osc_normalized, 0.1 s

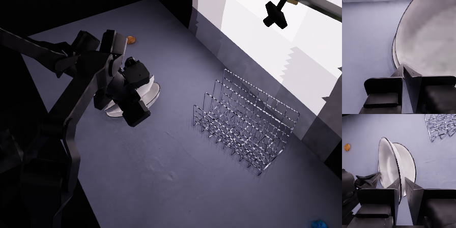R 395 131 108, 40 21 -89, 1 -97 -23, 6. L 407 249 25, 62 -29 -73, -34 -94 8, 0. Camera 159 -441 791, 34 54 -77, 84 -54 0

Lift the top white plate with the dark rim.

[-0.004, 0.000, 0.003, 0.002, 0.002, -0.007, 1.00, 0.002, 0.018, 0.019, 0.000, -0.012, 0.008, 1.00]
